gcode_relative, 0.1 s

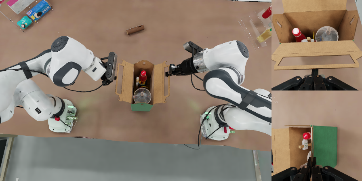R 167 -141 330, 2 57 -82, 1 -82 -57, 4. L 135 139 316, -2 -44 -90, -100 3 0, 0. Camera -145 23 1114, 26 0 -96, 5 -100 1

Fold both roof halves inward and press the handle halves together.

T1 G91 G1 X0.0 Y5.0 Z3.2 A-1.3 B0.1 C-0.1 S0.0
T2 G91 G1 X0.2 Y-3.0 Z4.4 A0.0 B0.0 C0.0 S0.2
